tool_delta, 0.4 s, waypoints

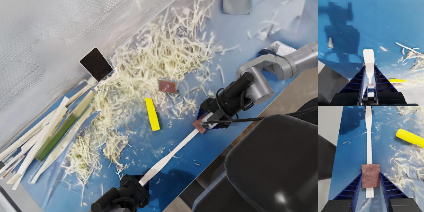R 162 956 98, -44 80 -41, -67 0 74, 51. L -64 966 -114, 28 92 26, -69 0 73, 26. Camera 979, -1 98 17, 100 1 0

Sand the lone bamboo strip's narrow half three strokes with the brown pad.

R606498578500501498460 L500500500500500500474
